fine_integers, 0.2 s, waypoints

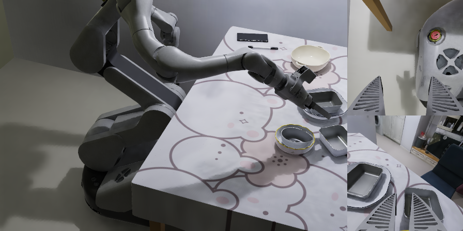R 749 -189 101, 71 29 -65, 54 -81 22, 35. L 22 343 -298, 5 0 -100, 0 -100 0, 119. Base. Camera 648 -1872 1330, -22 76 -61, 96 27 0
74923,-18877,10125,-26533,-9495,-13026,3544,2184,34296,-29841,-31368,46,-793,11924,0,0,0

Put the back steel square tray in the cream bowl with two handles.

77120,-19292,6125,-26488,-9513,-13126,3630,2147,34372,-29839,-31357,-4,-602,11924,-13,-5,4
